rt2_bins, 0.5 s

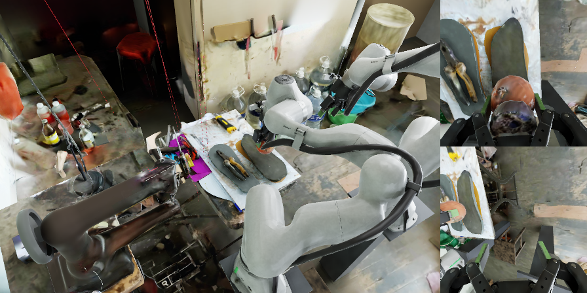R 364 -270 180, 5 41 -91, 0 -91 -41, 90. L 399 8 121, 3 7 -100, 3 -100 -7, 77. Camera -266 591 1173, 55 -30 -78, -47 -88 1

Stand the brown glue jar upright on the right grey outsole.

0 128 128 128 128 128 128 0 126 128 112 128 128 128 75
